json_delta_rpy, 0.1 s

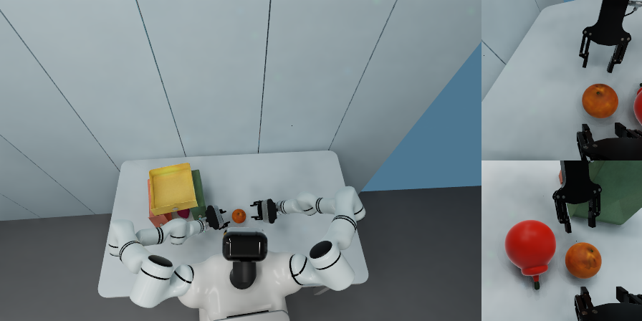R 356 -83 65, 25 61 -76, 95 -1 31, 47. L 335 56 66, 41 -51 -75, -91 -28 -31, 46. Camera -153 10 1371, 52 -3 -85, -8 -100 -1

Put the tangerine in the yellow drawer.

{"right": {"position": {"x": -0.1, "y": 3.0, "z": -6.6}}, "left": {"position": {"x": 0.1, "y": -2.9, "z": -7.3}, "grip": 0.75}}
